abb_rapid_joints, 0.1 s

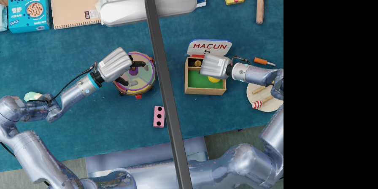R joints 58 -52 -20 -95 -103 47 -11, 359 -288 109, -6 -22 -97, 46 86 -23, 45, tips -11 97 126, -23 131 147, -29 85 92, -45 83 82, -60 78 70. L joints -63 -80 4 -83 98 78 -21, 346 -5 248, -28 -74 -62, 48 -66 58, 49, tips -1 88 123, 15 128 146, 19 66 66, 34 65 59, 50 71 53. Camera -5 43 1221, 28 -4 -96, -15 -99 0
T_ROB_R: MoveAbsJ [58.1,-51.9,-20.4,-94.7,-103.0,46.7,-11.0], vmax, fine, tool0;
T_ROB_R: g_MoveTo 45.2;
T_ROB_R: Set_thumb [-11.1,96.9,125.5];
T_ROB_R: Set_index [-22.6,131.2,147.3];
T_ROB_R: Set_middle [-29.5,84.8,92.0];
T_ROB_R: Set_ring [-45.0,82.8,82.1];
T_ROB_R: Set_little [-60.0,77.9,70.3];
T_ROB_L: MoveAbsJ [-62.7,-79.9,4.1,-82.7,97.6,78.4,-21.4], vmax, fine, tool0;
T_ROB_L: g_MoveTo 48.8;
T_ROB_L: Set_thumb [-1.2,88.1,123.0];
T_ROB_L: Set_index [15.2,127.9,145.7];
T_ROB_L: Set_middle [18.7,65.5,66.3];
T_ROB_L: Set_ring [33.8,65.5,59.1];
T_ROB_L: Set_little [49.9,71.2,53.2];

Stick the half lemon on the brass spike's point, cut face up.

T_ROB_R: MoveAbsJ [48.1,-51.8,-16.3,-99.4,-99.9,56.5,-25.7], vmax, fine, tool0;
T_ROB_R: g_MoveTo 29.8;
T_ROB_R: Set_thumb [-11.1,96.7,125.8];
T_ROB_L: g_MoveTo 55.8;
T_ROB_L: Set_thumb [-1.3,88.5,122.5];
T_ROB_L: Set_index [15.2,127.2,145.6];
